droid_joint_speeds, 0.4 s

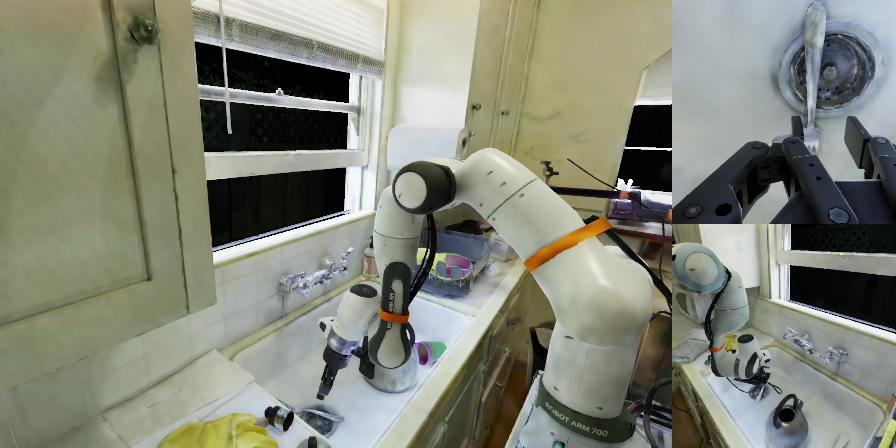R joints -2 51 -1 -125 -41 196 7, 533 82 -92, 25 16 -95, -54 84 0, 36. Camera 5 631 621, 64 -72 -28, -74 -67 2

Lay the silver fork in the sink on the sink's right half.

[0.00, 0.00, 0.00, -0.01, 0.03, 0.01, -0.03, 0.59]
